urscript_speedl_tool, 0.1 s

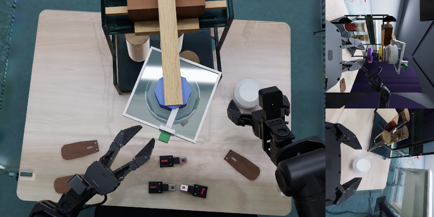R 249 1132 264, -16 75 64, 97 0 23, 107. L -45 995 134, 70 -5 71, 71 0 -70, 39. Camera 1206, 0 98 20, 100 0 0

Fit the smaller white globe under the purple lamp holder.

speedl(in_tool([0.003, 0.026, 0.008, -0.03, -0.02, 0.00]), a=5) # right
rq_move(4) # right
speedl(in_tool([-0.001, -0.002, -0.023, 0.00, 0.00, 0.00]), a=5) # left
rq_move(162) # left
